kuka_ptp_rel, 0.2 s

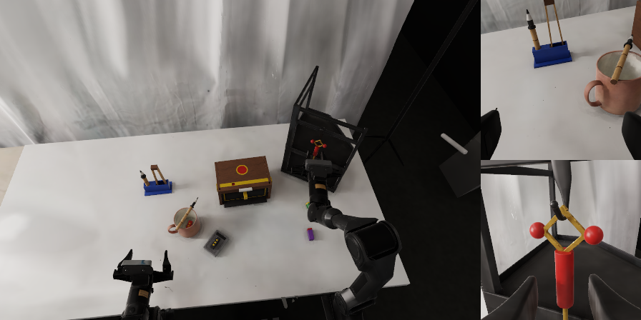R joints 18 96 -37 30 -58 -15, 447 -275 223, 98 -18 -2, -18 -98 0, 42. L joints -2 3 1 -3 21 11, 176 293 152, 93 0 -37, -7 -98 -17, 100. Camera -121 25 1057, 56 -4 -82, -9 -100 -1

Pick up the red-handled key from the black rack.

R: PTP_REL {A1 -0.35, A2 0.58, A3 -0.88, A4 -0.30, A5 0.36, A6 0.04}
R: GRIP(41.7)
